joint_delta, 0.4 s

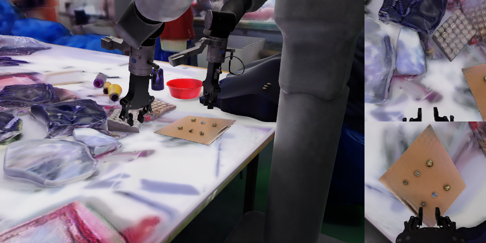R joints 75 21 -103 -105 134 47 -60, 299 3 81, 8 9 -99, 77 -64 0, 26. L joints -73 74 95 -114 -119 49 42, 366 287 112, 23 -6 -97, -26 -96 0, 25. Camera -162 906 442, 49 -78 -39, -85 -53 0

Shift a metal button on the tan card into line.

R447470474614377516612501 L500500500500500500500501
